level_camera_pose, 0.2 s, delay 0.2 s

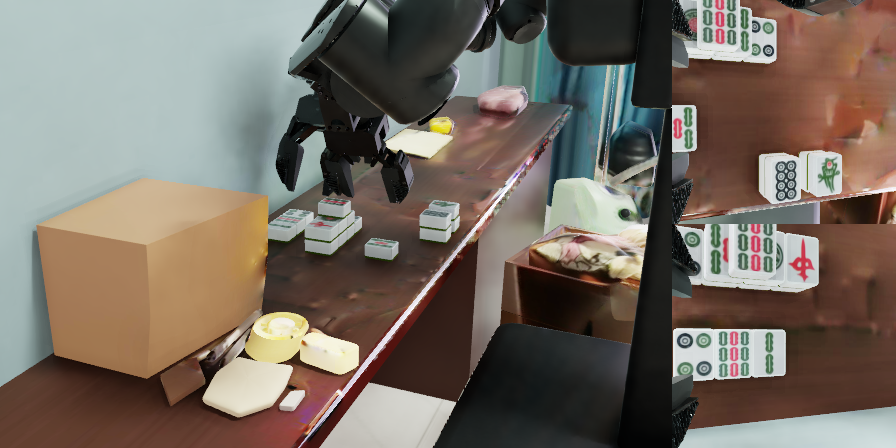R -48 415 1287, -18 88 -44, -92 0 38, 56. L 55 382 1154, 19 88 43, 92 -1 -40, 61. Camera 478, 0 35 94, 100 0 0
R488604572482588456408500538056 L514596538519588543592499460061

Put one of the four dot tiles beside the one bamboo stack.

R485602571481588456407499538055 L512593537519588543592499460062
